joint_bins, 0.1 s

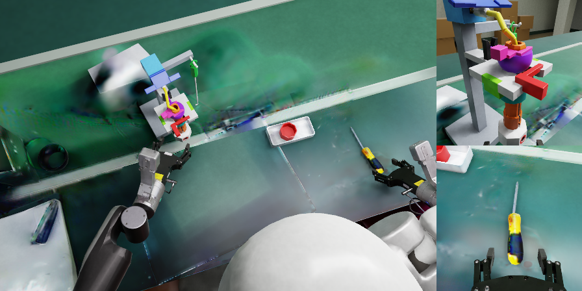R joints 7 112 -108 -112 89 -55 -1, 125 -520 54, 70 -5 -72, -7 -100 0, 65. L joints -44 43 74 -101 -57 10 7, 484 -5 139, 63 -70 -34, -74 -67 2, 69. Camera 153 50 1059, 28 -17 -95, -52 -86 0

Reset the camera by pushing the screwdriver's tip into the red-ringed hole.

128 128 128 128 128 128 128 243 128 128 128 128 128 128 128 255
